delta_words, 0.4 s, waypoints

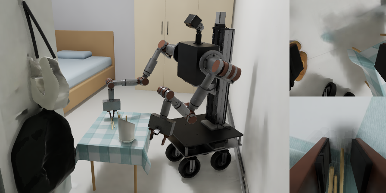R -279 904 2005, -3 99 13, 98 1 19, 21. L 74 763 1340, -23 97 -8, -84 -15 53, 72. Camera 923, 0 34 94, 100 0 0

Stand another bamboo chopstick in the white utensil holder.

R down 4 away 1 tipaway 0 close 1 L right 0
